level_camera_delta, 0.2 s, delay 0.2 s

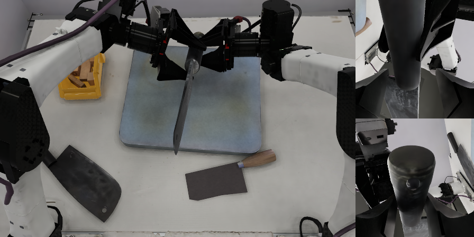R 28 519 421, -99 12 10, 7 91 -41, 40. L 20 494 378, 94 34 -7, 34 -88 33, 77. Camera 736, -2 90 43, 100 3 0

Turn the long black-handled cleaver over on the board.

R501494496501498501460 L478495502500499502501
